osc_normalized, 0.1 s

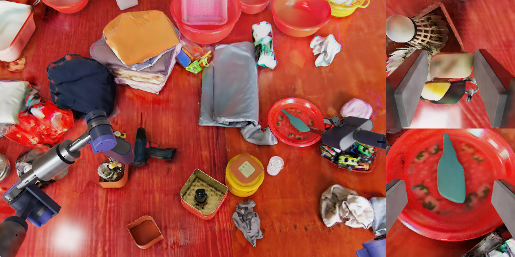R 591 -515 127, 60 40 -69, 55 -84 -1, 63. L 459 242 148, 0 0 -100, -47 -88 0, 33. Camera -20 -24 1284, 47 0 -88, -3 -100 -1

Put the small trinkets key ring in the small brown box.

[-0.002, -0.010, 0.055, 0.002, -0.007, -0.002, -0.40, -0.149, -0.060, 0.001, 0.001, -0.003, 0.055, 0.38]
